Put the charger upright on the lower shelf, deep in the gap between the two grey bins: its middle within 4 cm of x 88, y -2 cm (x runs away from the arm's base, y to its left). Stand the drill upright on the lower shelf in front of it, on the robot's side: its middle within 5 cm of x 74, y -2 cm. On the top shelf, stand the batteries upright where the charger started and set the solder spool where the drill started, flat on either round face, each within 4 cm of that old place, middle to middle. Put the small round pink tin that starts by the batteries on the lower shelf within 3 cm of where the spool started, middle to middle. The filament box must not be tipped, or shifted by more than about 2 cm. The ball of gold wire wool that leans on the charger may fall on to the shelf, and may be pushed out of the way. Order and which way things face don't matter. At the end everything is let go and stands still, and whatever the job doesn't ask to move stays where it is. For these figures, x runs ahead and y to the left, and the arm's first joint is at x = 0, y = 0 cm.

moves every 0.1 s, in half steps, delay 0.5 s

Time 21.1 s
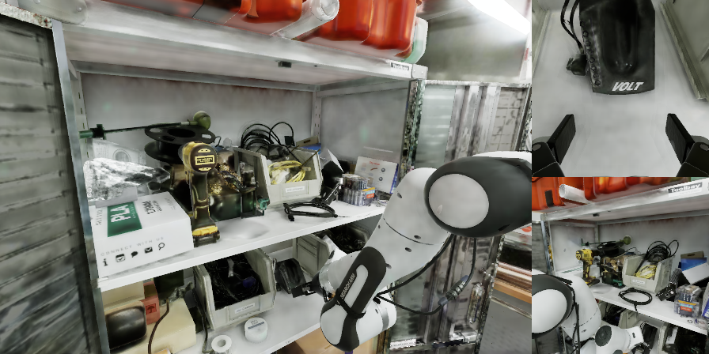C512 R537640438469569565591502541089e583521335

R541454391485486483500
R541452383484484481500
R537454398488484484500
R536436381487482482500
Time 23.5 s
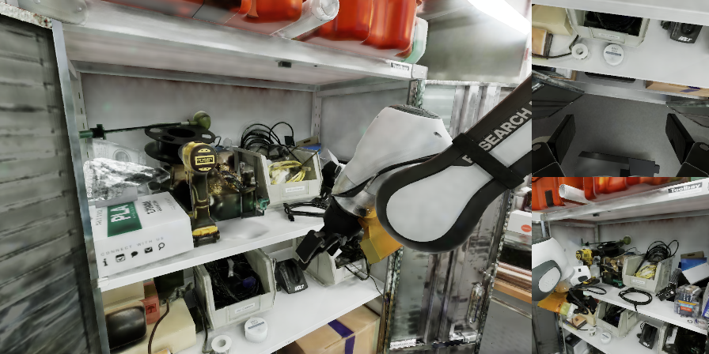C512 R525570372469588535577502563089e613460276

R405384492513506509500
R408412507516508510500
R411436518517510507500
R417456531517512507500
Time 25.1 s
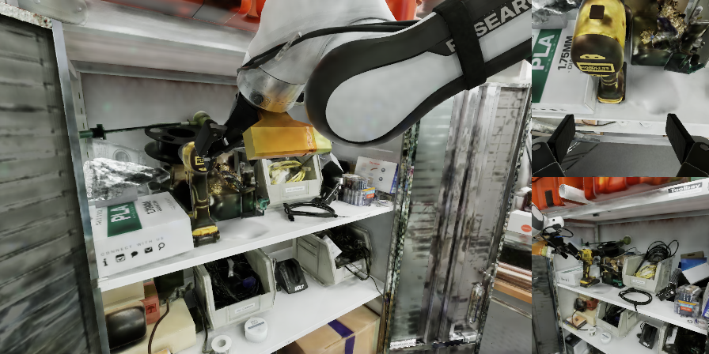C512 R481523372461571559584500555089e606460276

R471498514509500505500
R474500510507500505500
R474500510507500505500
R478502506506500504500
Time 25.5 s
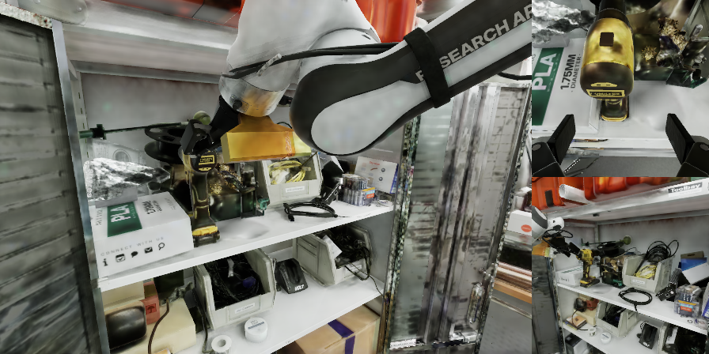C512 R476522376461566564585500552089e601462279

R484502503
R487504500
R490504498
R494504496
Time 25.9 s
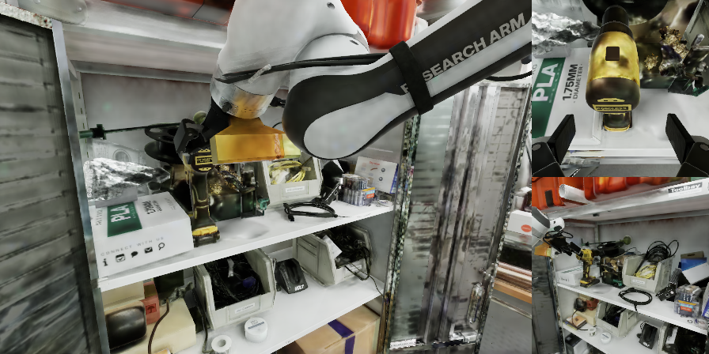C512 R473521378460563567586500551089e599462281

R494504496
R496504495
R496502497
hold
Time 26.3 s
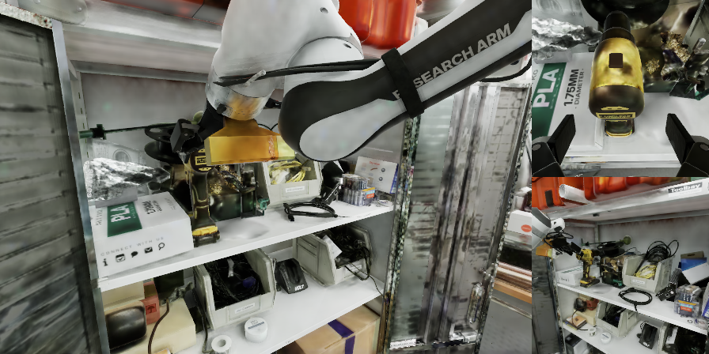C512 R471521378460563567586501551089e598463282

hold
hold
hold
hold
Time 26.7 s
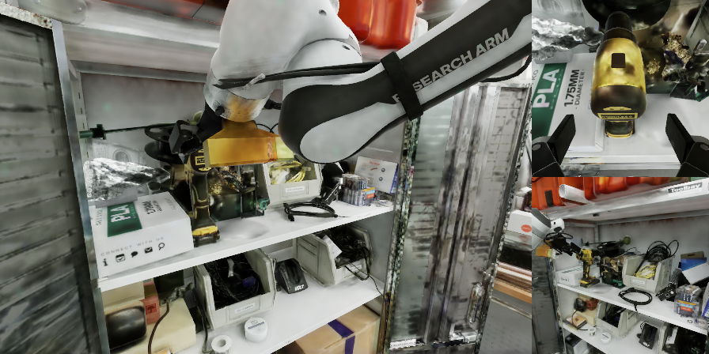C512 R471522378460562568586500551089e598463282

hold
hold
hold
R490502520
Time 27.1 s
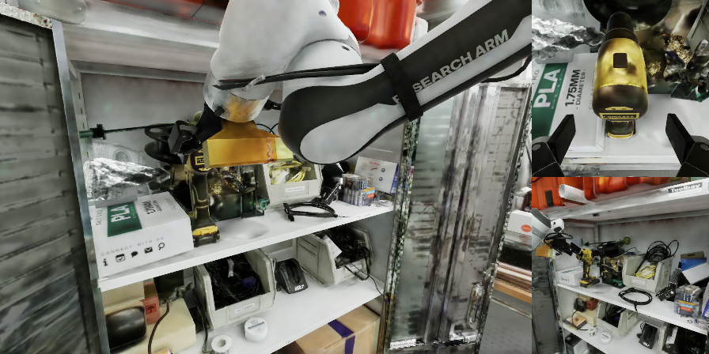C512 R471522378460562568586500551089e597463282

R478502542
R464500559
R455500573
R450500575
R451500573499494498500
R458500560
R471498541499496498460
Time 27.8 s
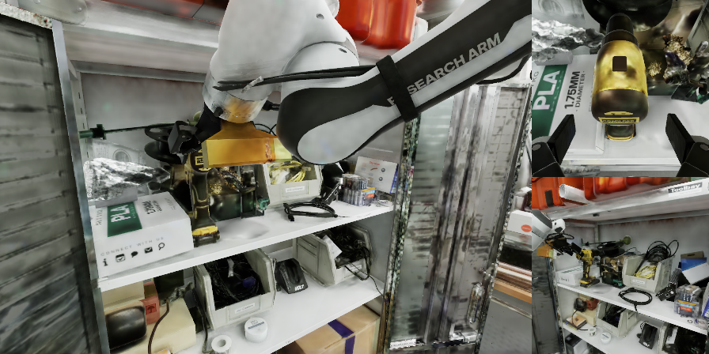C512 R469522381460561568586500551089e596464284

R481496525499496498460
R488494512499496498460
R493494508498496496460
R495494504498496496460
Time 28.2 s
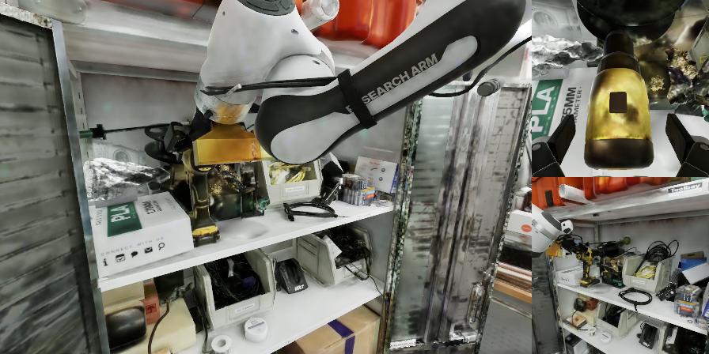C512 R463522391459561568586501551087e590468289

R497496504498496496460
R495496504499498498460
R495496504501498497460
R497496504
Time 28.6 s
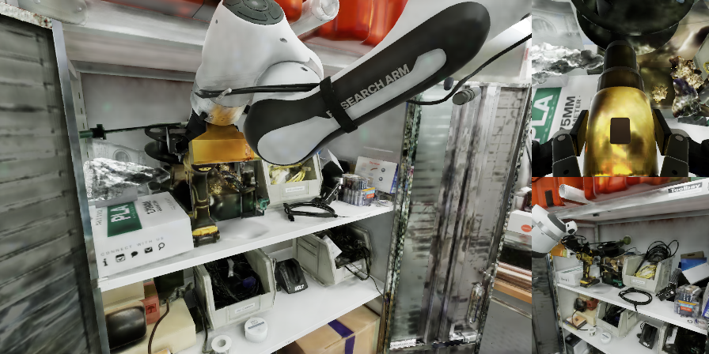C512 R462522393459561568586501551059e588470292

R497496504
R499496503
R499496503
R506490495
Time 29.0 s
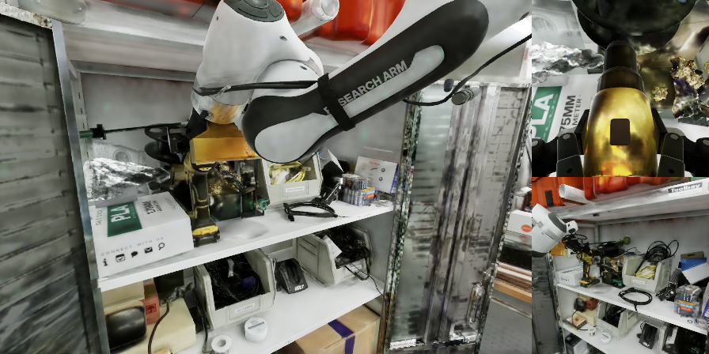C512 R462522393459562567585501552059e588470292

R512486488501502502490
R516482483
R517482481
R520480477504502503490
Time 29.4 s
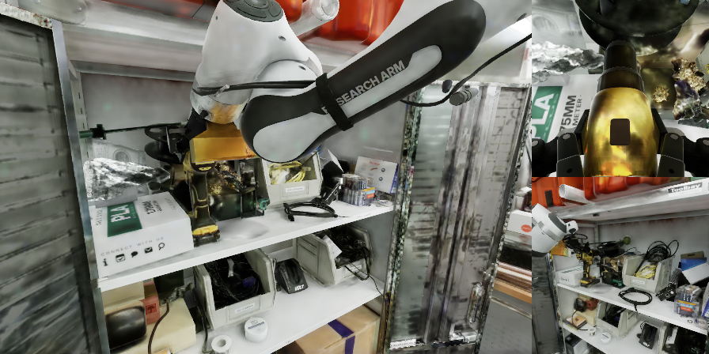C512 R461522393459562567585500553059e587470292

R523476473
R527474469
R530470466
R533468462504502505490
R533468462504502505490
R532468465504502505490
R529468468504502505490
R526468472504502505490
R525468474504502505490
R525468474504502505490
R524468475504502505490
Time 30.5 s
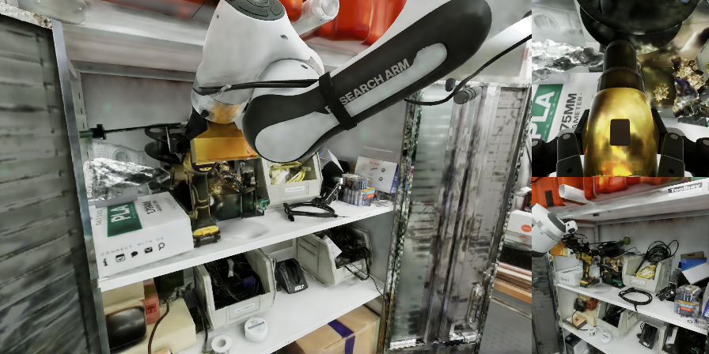C512 R462522392459562567585500553059e588469291

R520468482
R514468489
R507470497
R501470506
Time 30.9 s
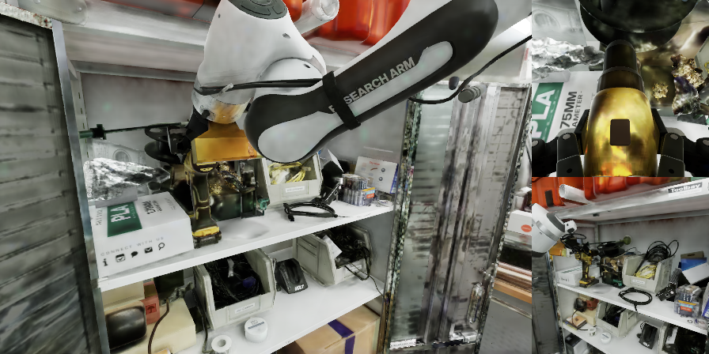C512 R463522391459562567585499553059e589468290

R494470512
R493476512
R490484511
R488492508
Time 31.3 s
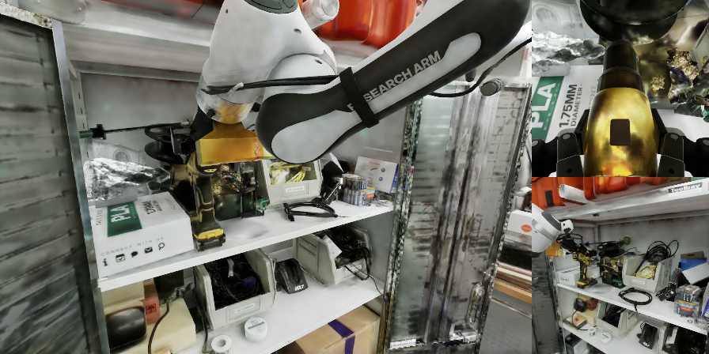C512 R466522387459562567585500552059e592467288

R487496506
R487500504
R489502505
R490504507
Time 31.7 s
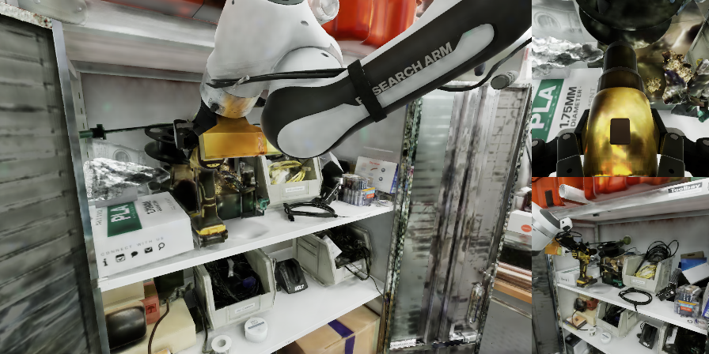C512 R467519387459560568585500552059e593466287

R492506506
R494504505
R497502504
hold
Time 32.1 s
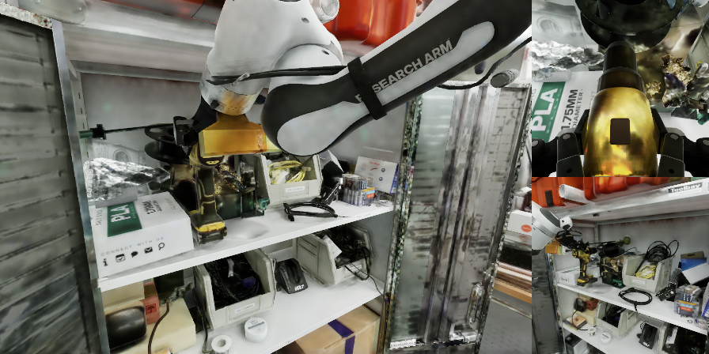C512 R466518387458560568585500552059e593466287

hold
hold
hold
hold
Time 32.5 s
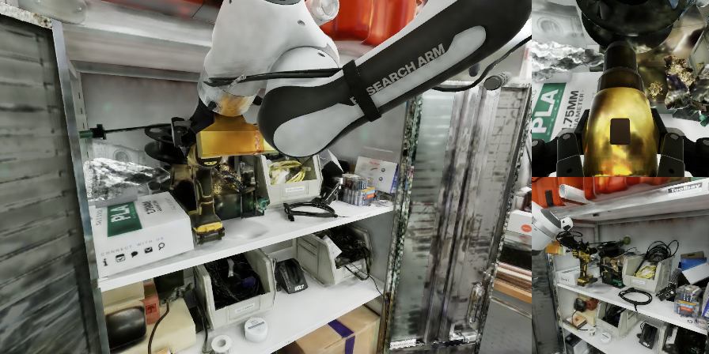C512 R465519388458560568585500552059e592466288

hold
hold
hold
hold
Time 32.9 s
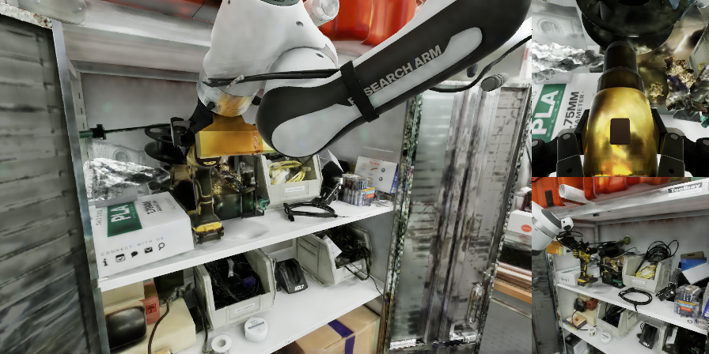C512 R465518388458560568585500552059e593466287

R529500482499496498490
R552498464498492496490
R577496447496488497490
R578496449496490497490
R589498441494490496490
R596498436494488496490
R603500428494486496490
R588502438494488496490
R592502438494488496490
R593500435495488498490
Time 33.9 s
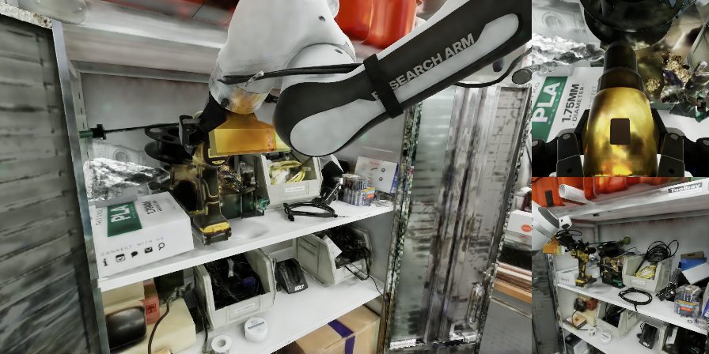C512 R471517384455560567583500556059e598463283

R598498431495486498490
R582498440496490500490
R584498435496488500490
R584496431494486501490
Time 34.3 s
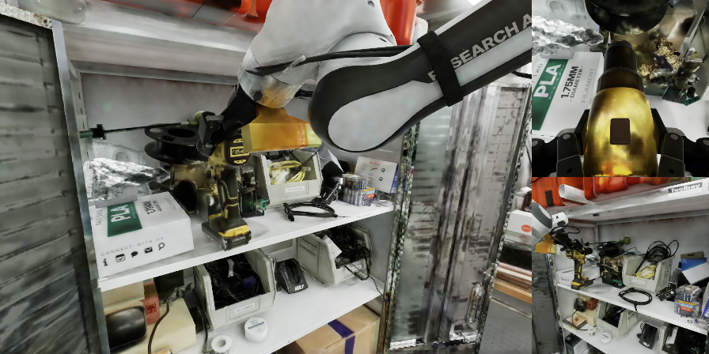C512 R483516376453563562579499561059e608460275

R591496425494484501490
R573496436495488503490
R580500435494488501490
R583506433494488501490
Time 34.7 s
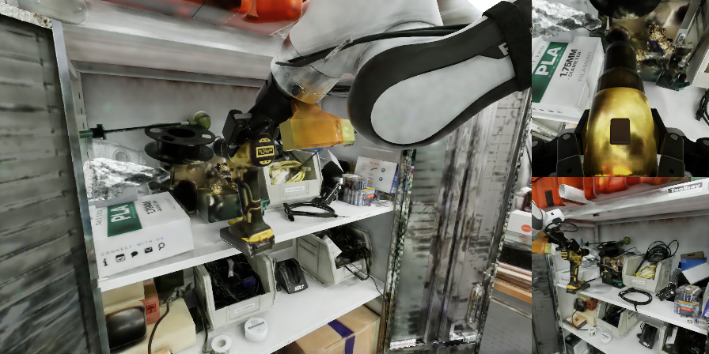C512 R492516371452564559577499564059e617459268

R590510430493488499490
R576510441493490499490
R577524447493492499490
R578538454493492499490
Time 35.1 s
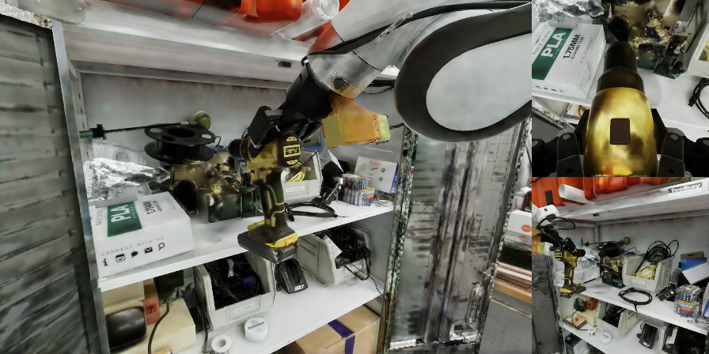C512 R502515364449565556573499568059e628459262

R581552456492494497490
R563544461493494499490
R557550470493496499490
R550556480494498501490
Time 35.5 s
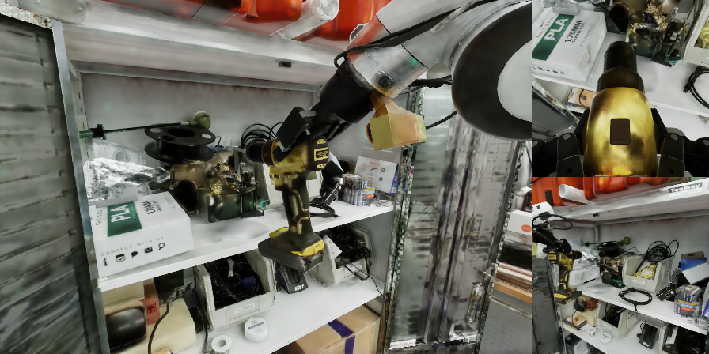C512 R513517359447567553570500571059e638461258

R548568490494500501490
R537552493
R538556500499502503490
R538560504499502503490
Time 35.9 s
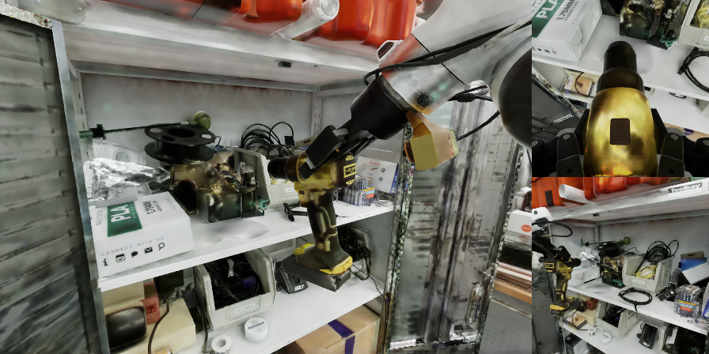C512 R524526357449570550570500572059e645463255

R541568511499504503490
R534556510
R535562512500504500490
R536566514500504500490
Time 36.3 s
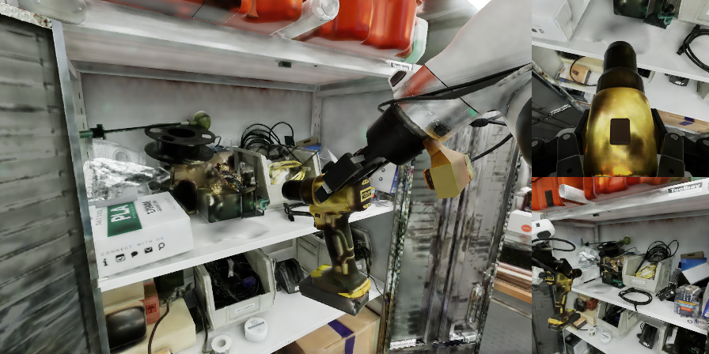C512 R529535357450572548570501571059e647464254

R539572517500504500490
R531558514
R533562513500504500490
R536566514500504500490
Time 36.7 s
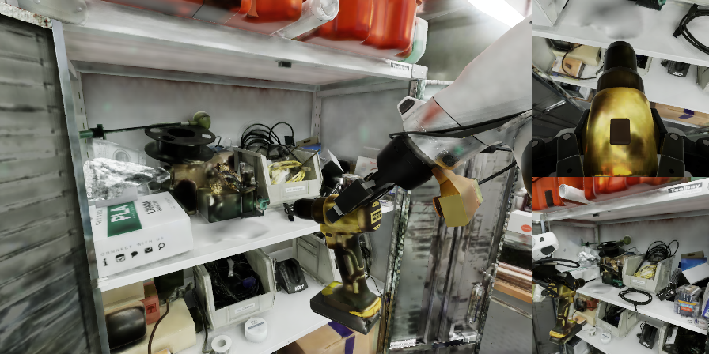C512 R535545359452574548572502569059e644463255

R539572517500504500490
R535560512
R537564513499504498490
R537566513500504500490
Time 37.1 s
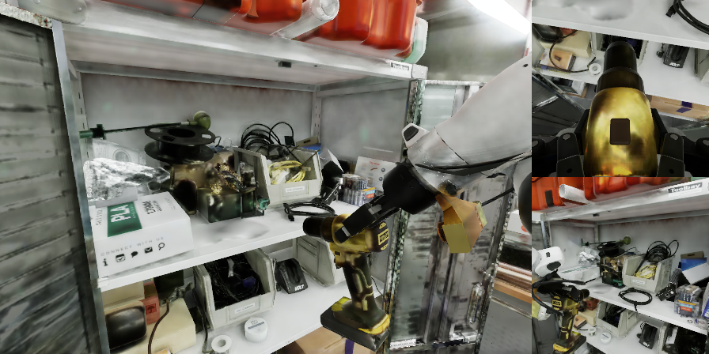C512 R540556361455575548574502567059e639461258

R541572516500506500490
R534558510
R537564511500506500490
R536566514500506500490
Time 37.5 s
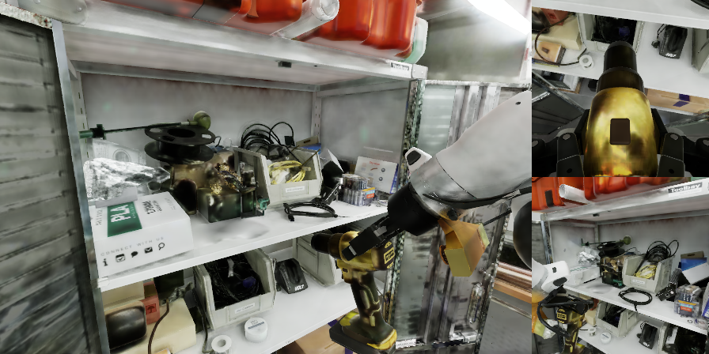C512 R546566364457577548575501566059e632460263

R539574517500508500490
R532560511498506501490
R529556528501512502490
R524550546504518503490
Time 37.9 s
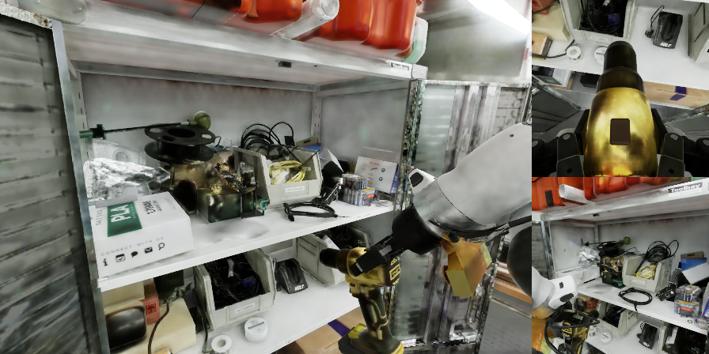C512 R550575367459578548577501564059e626459269

R523546562506520504490
R518536556505516502490
R514526556505518502490
R510516553506518504490
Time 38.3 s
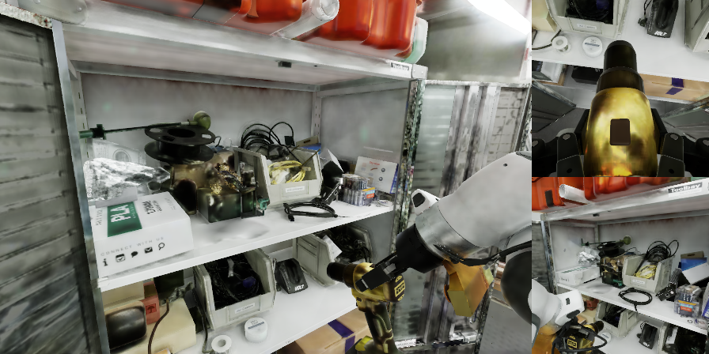C512 R556586370462579548579501561059e616460279

R506506548506518504490
R504500540506516504490
R504498531506514504490
R504496522504510505490
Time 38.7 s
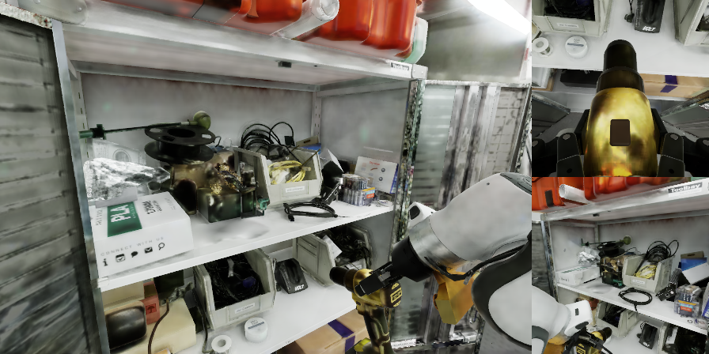C512 R558592377466578552583500556059e610462287

R503496516504510505490
R507496514504510505490
R509496514504512505490
R507496514504512503490
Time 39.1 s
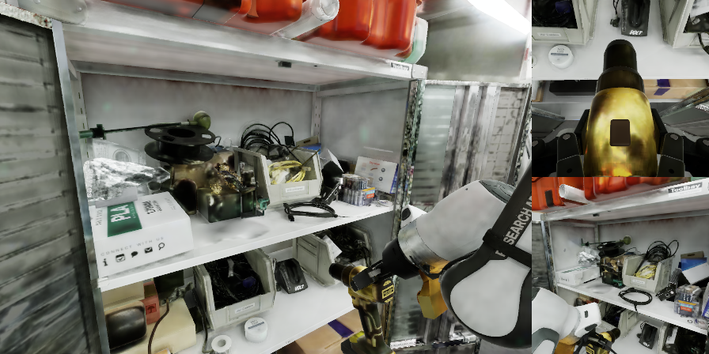C512 R558594385469577556587500549059e605465293

R506496508504510503490
R505494502504506503490
R509494496
R513492494
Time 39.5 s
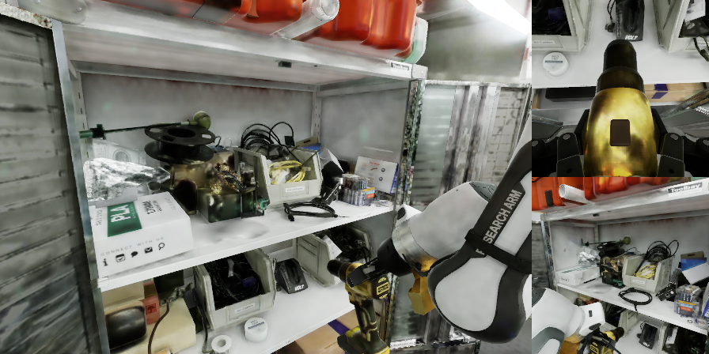C512 R558594388470576557588500547059e603466295

R512492492
R512490492
R512492492
R510494489
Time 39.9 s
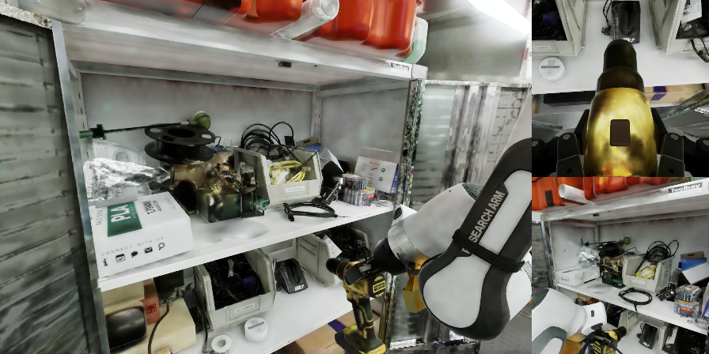C512 R557595390471576558589500545059e602467296

R507498488
R506496488
R503494492
R503492496
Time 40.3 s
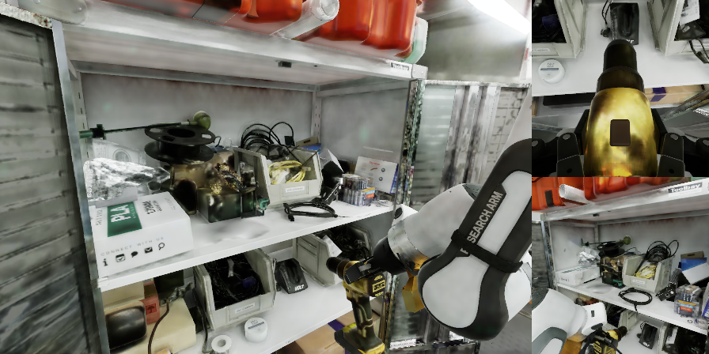C512 R558594391471575560590500544059e602467296

R502490499
R501492502
R503494501
hold
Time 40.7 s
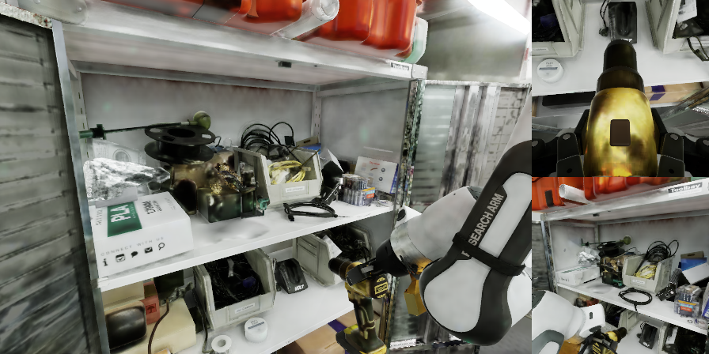C512 R558595389471575559590500544059e602467296

hold
R502504499
R500504500
R497504499
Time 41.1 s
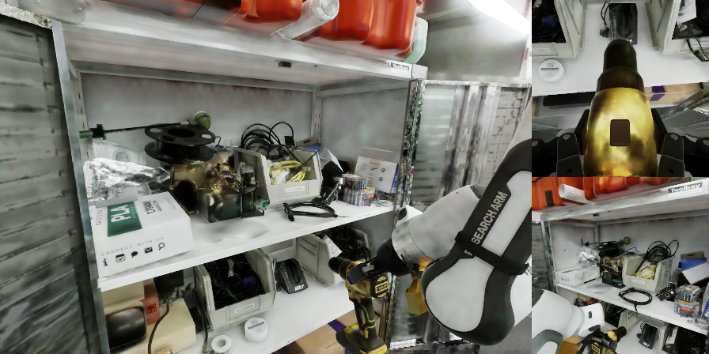C512 R558593389471574560590500544059e602466295

R498504501
R498504501
hold
hold
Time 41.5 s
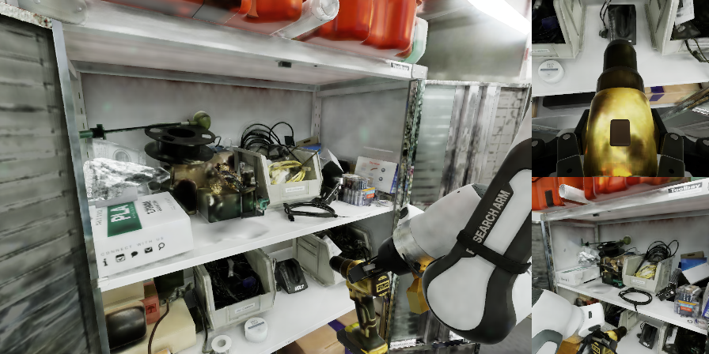C512 R559593389471575560590500544059e603466295

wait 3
R483502530503500501490
R471502556505500502490
R466504567506500504490
R459508584509500505490
R454514593509500505490
R457520585507502505490
R452524590507502505490
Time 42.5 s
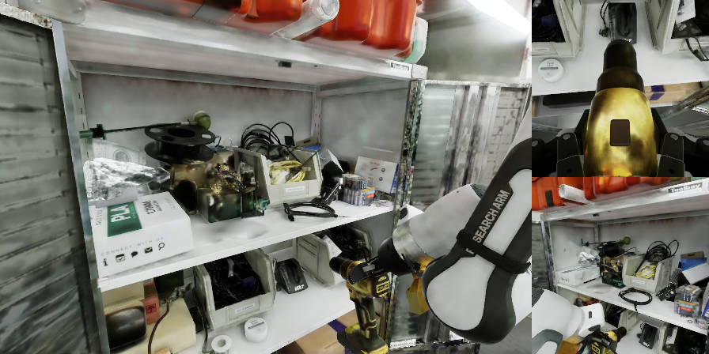C512 R558593390471575560590500544059e602467296

R449526591508502507490
R454526575506502508490
R453528578506502508490
R454530575506502508490
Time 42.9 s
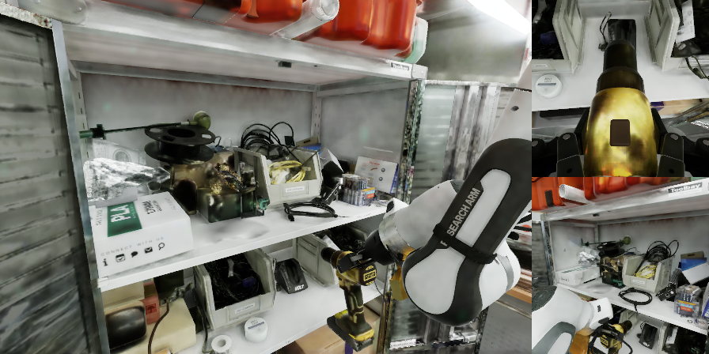C512 R554592401470572563590499544059e599470301

R461530561506500508490
R462532558506500508490
R465532552505500506490
R467530547505502506490
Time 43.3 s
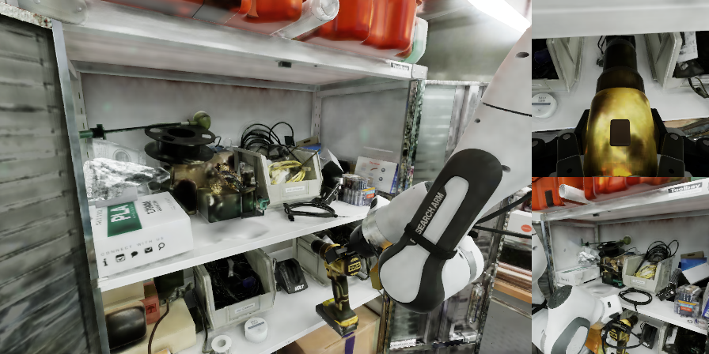C512 R548593412469569566590498544059e595475308

R469528542505502506490
R472532534503502507490
R476534525503502507490
R480538518503502507490
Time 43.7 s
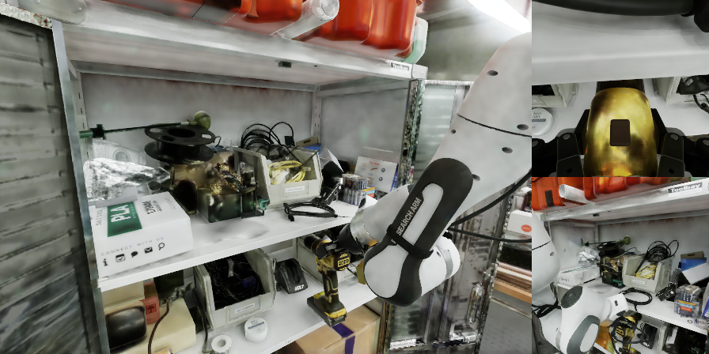C512 R545594419468567567590498544059e593479312

R482536513503502507490
R486536509503502507490
R487536506503502507490
R488532503503502507490
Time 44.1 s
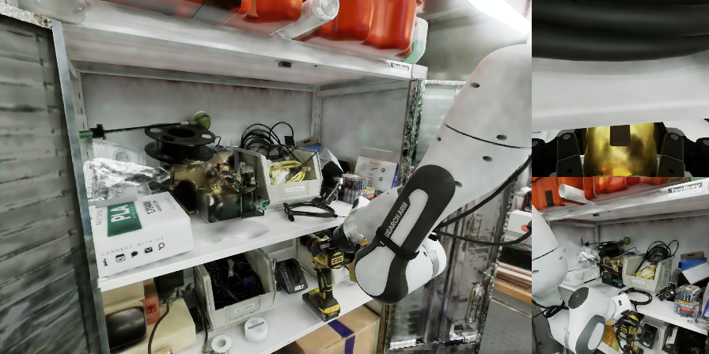C512 R542596424468566568590498544060e591482315

R488528503503502507490
R488522503503502507490
R489518505503502507490
R489516505503502507490
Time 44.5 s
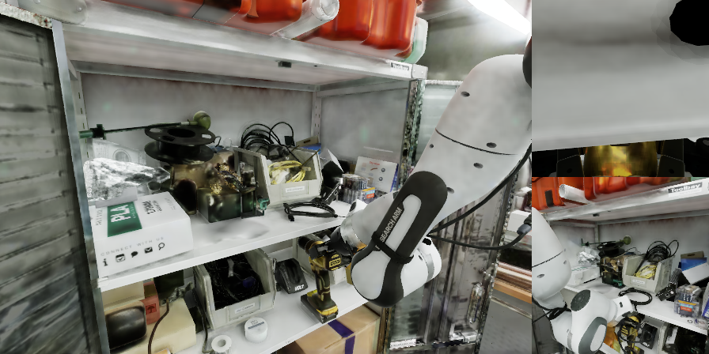C512 R542599424468566568590498544060e590484316

R489516505503502507490
R490518503503500505490
R492516502
R494508501
